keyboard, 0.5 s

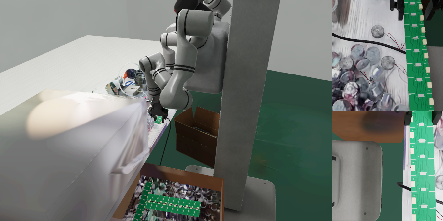R 13 657 1247, 0 100 0, -96 0 27, 41. L -32 660 1091, 9 95 30, 96 0 -27, 31. Camera 721, 0 49 87, 100 0 0

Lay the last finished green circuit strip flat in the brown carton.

R> d3 r23 w8 z10 L> d11 f7 s16 q1 x31
